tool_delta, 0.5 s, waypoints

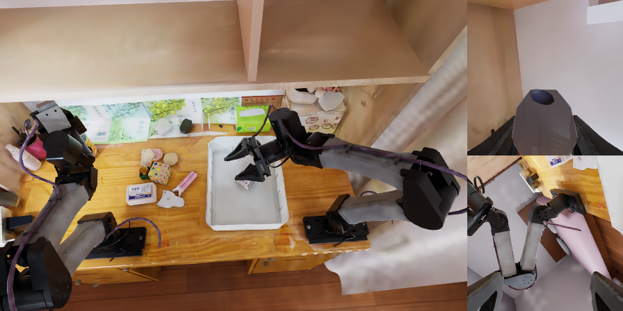R 1 642 336, -91 34 -25, 42 78 -46, 63. L -504 548 461, -64 -16 75, 76 5 65, 36. Camera 858, 0 86 51, 100 0 0

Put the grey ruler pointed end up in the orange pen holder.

R500500500500501500501 L491489509506494497495
